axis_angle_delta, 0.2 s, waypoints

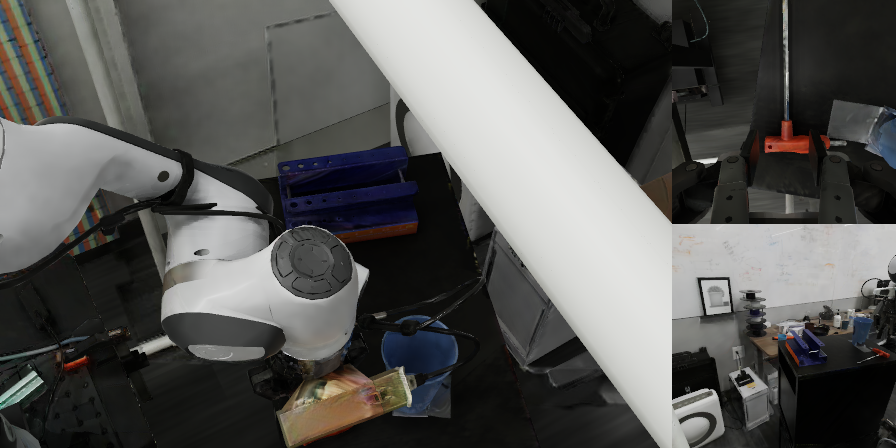R 401 -123 91, 1 11 -99, 99 -10 0, 40. Camera 244 -507 1035, 26 51 -82, 89 -45 0

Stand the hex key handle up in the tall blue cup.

position: 0.4 -0.1 -2.0; rotation: 1.00 -0.10 -0.01 10.9; gripper: 3.9
